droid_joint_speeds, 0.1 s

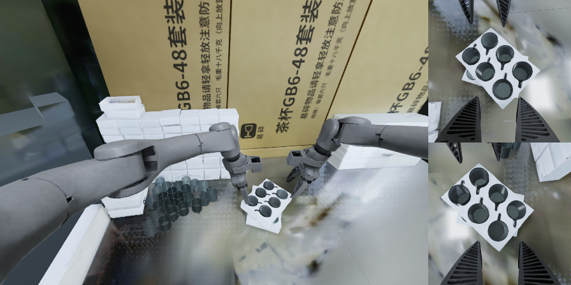R joints 29 -54 -101 -69 19 -14 60, 606 -323 163, 11 19 -97, 99 -9 10, 79. L joints -17 8 81 -65 -10 47 -55, 576 -114 159, 9 -31 -95, -99 2 -10, 79. Base. Camera 51 24 778, 84 1 -55, 1 -100 0

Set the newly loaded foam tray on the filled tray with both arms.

done
